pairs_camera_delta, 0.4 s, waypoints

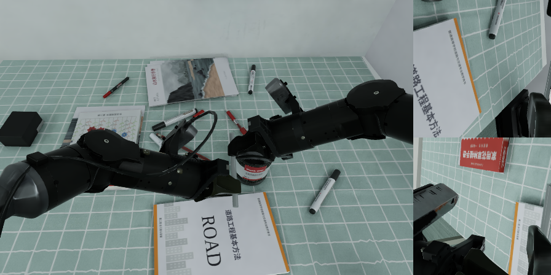R 53 23 466, -82 27 51, 57 38 73, 10. L 42 84 435, 83 26 49, 55 -38 -74, 10. Camera 559, 0 -62 -78

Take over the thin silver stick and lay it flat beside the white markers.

R: position x=+1 y=-1 z=+1 rotation rx=+0.5 ry=+0.5 rz=+0.6 grip=-10 | L: position x=+1 y=+0 z=-1 rotation rx=-0.1 ry=+0.3 rz=+0.5 grip=+31
